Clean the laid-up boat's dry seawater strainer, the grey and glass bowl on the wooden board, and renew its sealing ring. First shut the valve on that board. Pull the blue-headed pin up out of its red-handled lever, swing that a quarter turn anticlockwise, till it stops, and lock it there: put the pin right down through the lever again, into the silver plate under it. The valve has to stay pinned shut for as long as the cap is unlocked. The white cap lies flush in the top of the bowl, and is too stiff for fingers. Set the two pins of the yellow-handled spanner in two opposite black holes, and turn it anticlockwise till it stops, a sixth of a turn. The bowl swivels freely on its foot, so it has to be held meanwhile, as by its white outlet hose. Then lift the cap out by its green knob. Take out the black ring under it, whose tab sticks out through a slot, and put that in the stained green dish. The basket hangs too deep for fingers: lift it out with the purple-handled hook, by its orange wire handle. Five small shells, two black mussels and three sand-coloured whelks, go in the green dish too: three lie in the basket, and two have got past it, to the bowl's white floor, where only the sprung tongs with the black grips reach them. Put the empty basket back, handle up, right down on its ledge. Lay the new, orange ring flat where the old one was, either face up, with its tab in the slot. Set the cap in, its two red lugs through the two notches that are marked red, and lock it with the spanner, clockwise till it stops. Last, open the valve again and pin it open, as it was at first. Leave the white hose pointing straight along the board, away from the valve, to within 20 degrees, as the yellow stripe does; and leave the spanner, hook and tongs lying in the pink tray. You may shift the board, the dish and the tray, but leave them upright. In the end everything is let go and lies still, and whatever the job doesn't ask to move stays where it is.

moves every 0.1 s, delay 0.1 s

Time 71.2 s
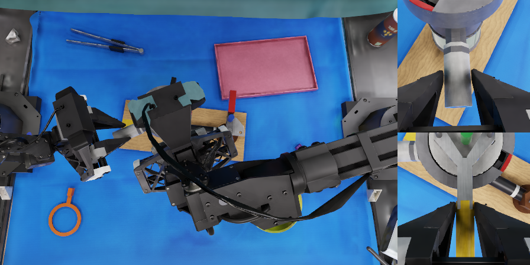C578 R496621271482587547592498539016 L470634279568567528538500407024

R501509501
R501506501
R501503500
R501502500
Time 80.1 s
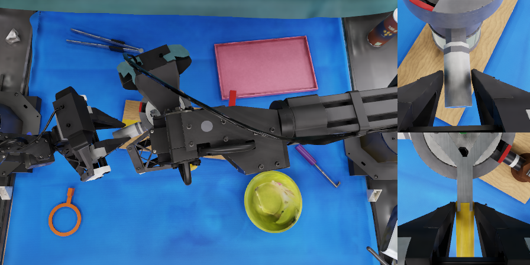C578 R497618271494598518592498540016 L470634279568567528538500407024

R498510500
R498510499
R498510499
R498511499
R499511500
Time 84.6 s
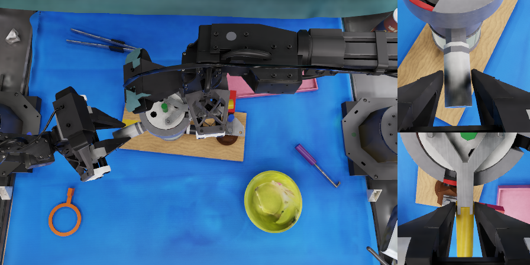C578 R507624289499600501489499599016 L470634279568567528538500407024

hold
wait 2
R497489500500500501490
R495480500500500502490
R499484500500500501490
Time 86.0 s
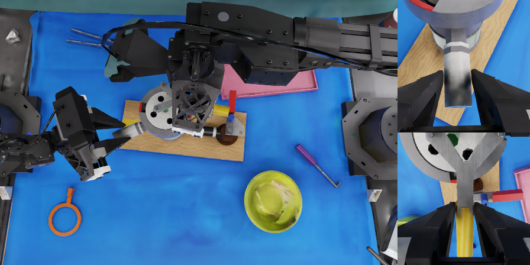C578 R504616286500600497525503597016 L470634279568567528538500407024

R494497483498522496490
R494496484498522496490
R494496484498522496490
R494497484498521496490
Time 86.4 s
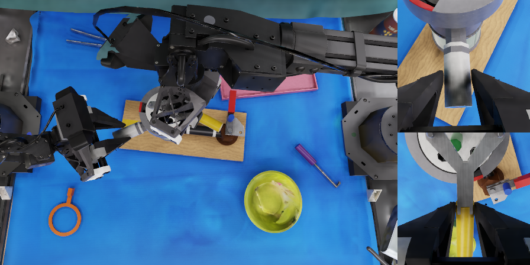C578 R502614282503600494552504585016 L470634279568567528538500407024

R494498484498521496490
R495498483498521495490
R494498483499522495490
R494500483499522495490
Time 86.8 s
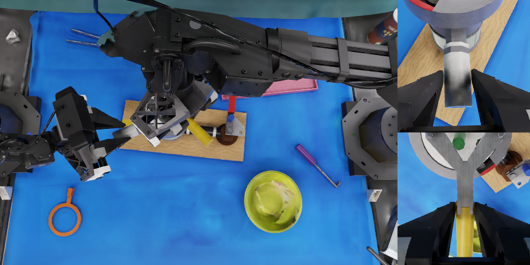C578 R499612279505599491574502567016 L470634279568567528538500407024

R495502483499522495490
R496505485499515496490
R497508488500509497490
R498509490500505498490
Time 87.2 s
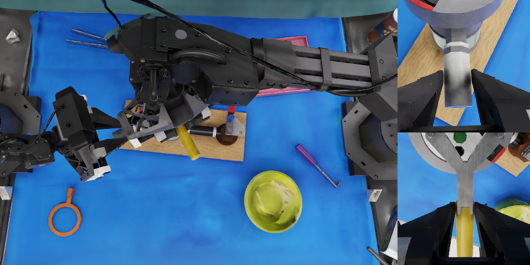C578 R497613275507599488588499547016 L470634279568567528538500407024

R499509491500504498490
R499510491500504498490
R499510491500504498490
R500510491500503498490
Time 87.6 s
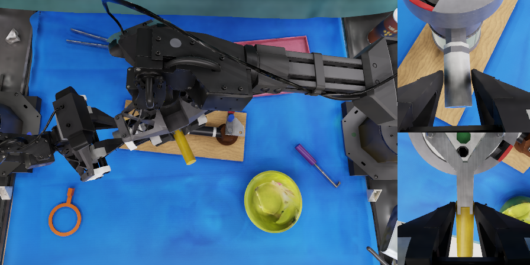C578 R496615274507599487591499542016 L470634279568567528538500407024

R501508492
R502507494
R503507495
R503506495
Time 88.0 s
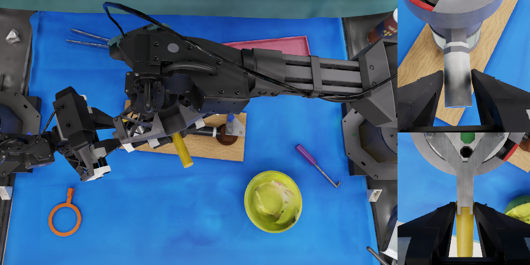C578 R495616273507599487591499541016 L470634279568567528538500407024

R503506495
R503504495
R502503496
R502502497
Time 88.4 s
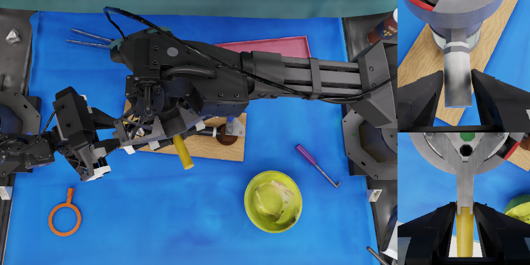C578 R496617272508599487591498541016 L470634279568567528538500407024

hold
hold
hold
hold
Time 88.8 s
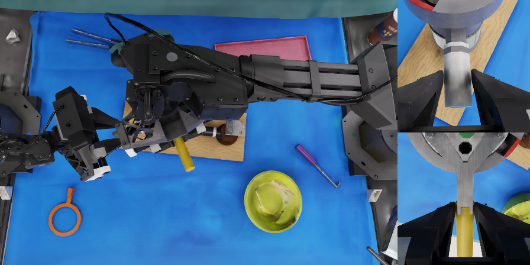C578 R496617271509599487591497541016 L470634279568567528538500407024

R502505500500501499490
R503512500
R501509500
R499502499500500502490
R499496500
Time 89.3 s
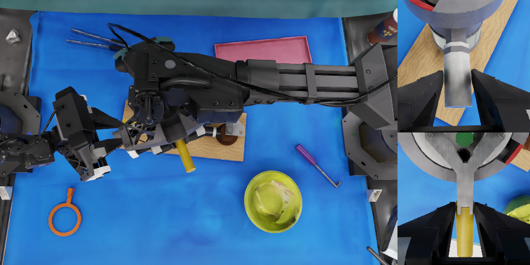C578 R497621271510599487592495540017 L470634279568567528538500407024

R499495500
R500495500
R500495501
R500498501
R500501500
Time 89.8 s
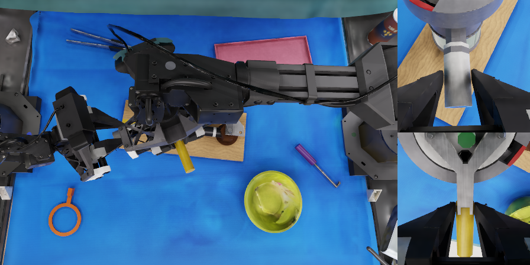C578 R496622271510599487592496540016 L470634279568567528538500407024

R500504501
R500508500
R500506501
R500502501
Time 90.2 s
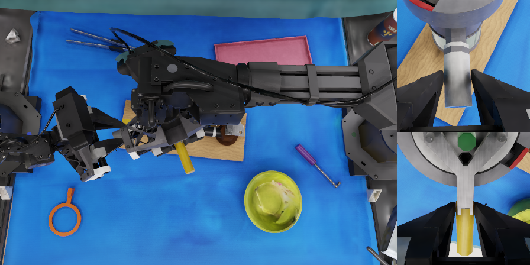C578 R496624271509599487592497539017 L470634279568567528538500407024

hold
hold
R504499504499493499490
R507499506497487499490
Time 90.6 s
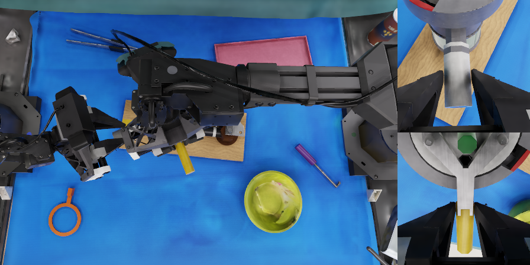C578 R496624271509599487591497540016 L470634279568567528538500407024

R509499508495484498490
R510498509494484497490
R510499510495483497490
R510500512497483497490
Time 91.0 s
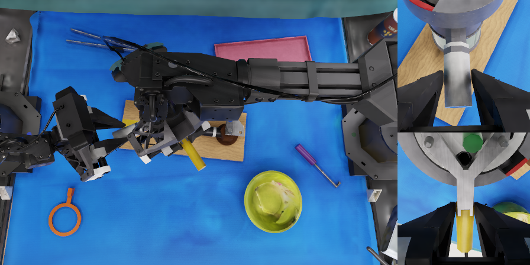C578 R500624272514598485581497559016 L470634279568567528538500407024

R509500513498484498490
R509501514499484498490
R508501516499483498490
R508500517499483498490
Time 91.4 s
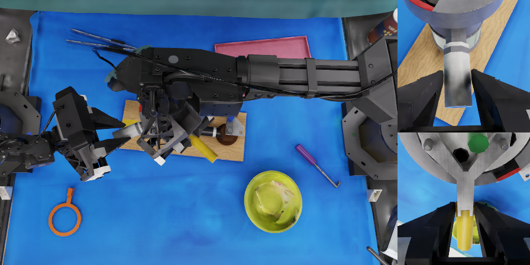C578 R503624274520597486565498576016 L470634279568567528538500407024

R507499517499484499490
R506501517499484498490
R506500516500483498490
R505500517500483498490
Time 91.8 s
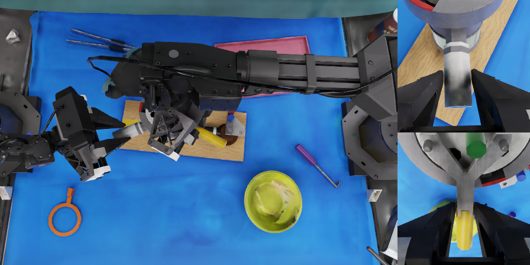C578 R505624277525596489545498589016 L470634279568567528538500407024

R504500518500484499490
R503501517499484499490
R502501518500483499490
R502501517500483498490
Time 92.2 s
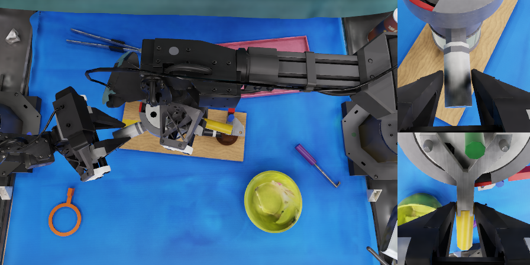C578 R507624282528596495524499597016 L470634279568567528538500407024

R501501513500490498490
R499502512500492499490
R498503512500490499490
R498503512500490498490
